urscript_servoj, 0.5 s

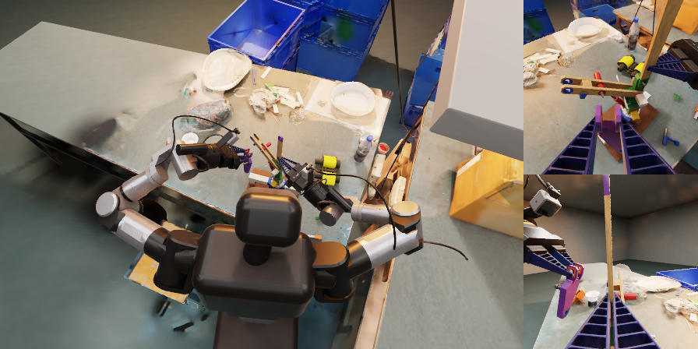R joints -70 -80 95 -125 -90 -49 -111, 424 -58 292, 61 76 24, 78 -63 1, 6. L joints -47 73 -16 -126 85 54 82, 428 73 303, 51 -70 -50, -81 -59 1, 28. Camera -172 -22 1221, 49 3 -87, 8 -100 1
servoj([-1.2207, -1.3995, 1.6574, -2.1848, -1.5777, -0.8502, -1.9304]) # right
rq_move(241) # right
servoj([-0.8169, 1.2811, -0.2789, -2.2017, 1.4845, 0.9386, 1.4258]) # left
rq_move(187) # left

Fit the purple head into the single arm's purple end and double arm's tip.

servoj([-1.3539, -1.4987, 1.6249, -2.2983, -1.8776, -0.5971, -2.0619]) # right
rq_move(255) # right
rq_move(255) # left
